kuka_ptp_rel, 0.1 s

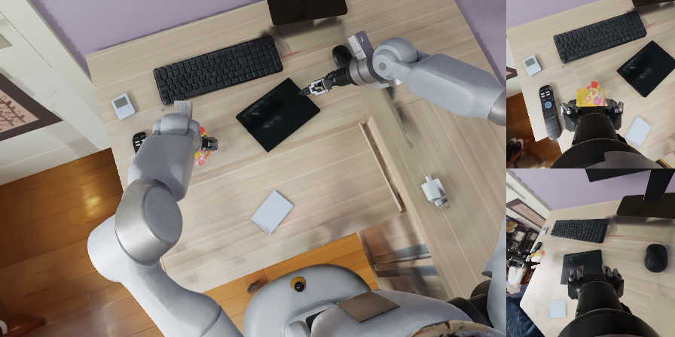R joints 22 47 -83 71 118 -39 -5, 642 -173 169, 32 49 -81, 30 -86 -41, 59. L joints 134 73 -48 -77 -144 31 0, 603 184 140, 22 -9 -97, -38 -93 0, 89. Camera 196 171 1302, 24 -10 -97, -36 -93 1

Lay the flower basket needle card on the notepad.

R: GRIP(57.9)
L: PTP_REL {A1 -0.99, A2 -0.15, A3 -0.05, A4 -1.47, A5 0.46, A6 -0.14, A7 -0.03}
L: GRIP(83.3)
